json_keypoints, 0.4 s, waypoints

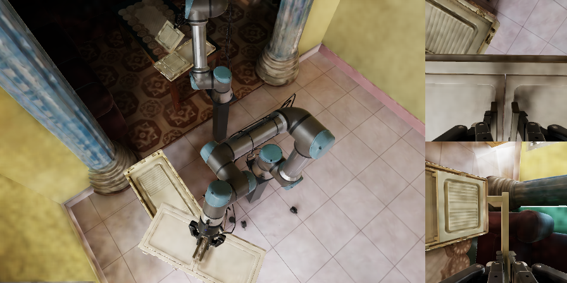R 97 -890 760, 77 23 -59, 56 20 80, 9. L 518 599 1076, 32 28 -91, -66 75 0, 37. Camera 540 727 2162, -19 -41 -89, -91 42 0
{"right": {"points": [4.8, -918.4, 831.3, 88.9, -893.1, 748.1, 105.3, -887.4, 771.7]}, "left": {"points": [479.5, 565.3, 1184.4, 498.8, 620.3, 1075.7, 536.3, 577.3, 1075.5]}}

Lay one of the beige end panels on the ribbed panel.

{"right": {"points": [169.1, -854.1, 915.9, 253.0, -840.6, 830.6, 265.0, -835.2, 845.7]}, "left": {"points": [479.5, 565.1, 1184.4, 511.0, 606.3, 1075.6, 524.1, 591.2, 1075.6]}}
